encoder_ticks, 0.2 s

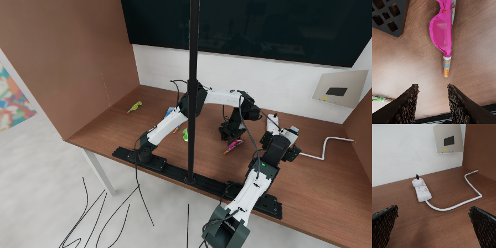R joints -20 2 1 -5 -2 7, 232 -331 176, 94 -33 -12, -34 -93 -12, 91. L joints -55 140 124 -86 2 -21, 247 -99 69, -14 14 -98, -56 -83 -4, 41. Camera -390 -125 675, 72 29 -63, 38 -93 0
1818,2068,2055,1989,2029,2129,91,1424,3645,3464,1069,2070,1812,41

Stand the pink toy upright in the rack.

1818,2068,2055,1990,2029,2129,91,1405,3681,3505,1065,2097,1805,40
